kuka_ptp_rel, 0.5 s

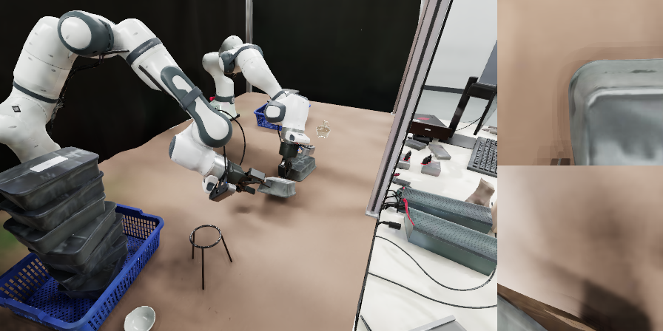R joints 48 36 -17 -111 153 155 -28, 613 -157 74, 62 53 -57, -73 12 -67, 88. L joints -44 65 10 -61 -38 136 -18, 632 -12 19, 2 -40 -92, 6 -92 40, 0. Camera 948 -853 630, -42 75 -51, 87 49 0

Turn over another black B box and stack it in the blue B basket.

R: PTP_REL {A1 -0.56, A2 1.35, A3 -3.71, A4 -1.61, A5 -10.22, A6 -12.38, A7 -9.75}
L: PTP_REL {A1 0.09, A2 -0.10, A3 -0.03, A4 -0.08, A5 0.00, A6 -0.15, A7 -0.08}
